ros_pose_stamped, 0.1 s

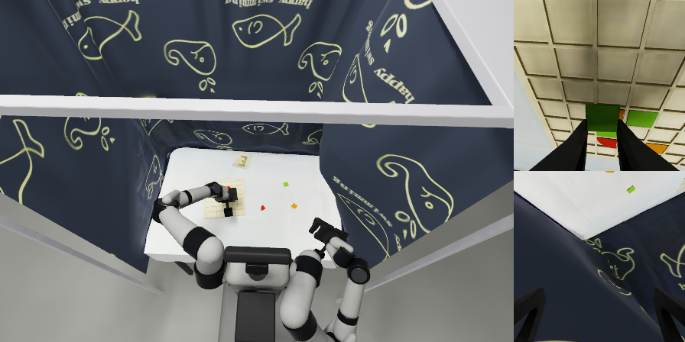R 195 -261 319, 75 -2 -66, 33 88 35, 89. L 443 161 36, 28 -8 -96, -12 99 -12, 24. Camera -189 -9 1337, 53 2 -85, 3 -100 -1
right_pose: {position: {x: 0.1953, y: -0.2610, z: 0.3188}, orientation: {x: 0.228, y: 0.881, z: 0.092, w: 0.404}}
right_gripper: {position: 0.0893}
left_pose: {position: {x: 0.4430, y: 0.1608, z: 0.0363}, orientation: {x: -0.069, y: 0.987, z: -0.049, w: 0.140}}
left_gripper: {position: 0.0235}

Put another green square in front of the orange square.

right_gripper: {position: 0.0892}
left_pose: {position: {x: 0.4438, y: 0.1599, z: 0.0311}, orientation: {x: -0.063, y: 0.987, z: -0.053, w: 0.140}}
left_gripper: {position: 0.0180}
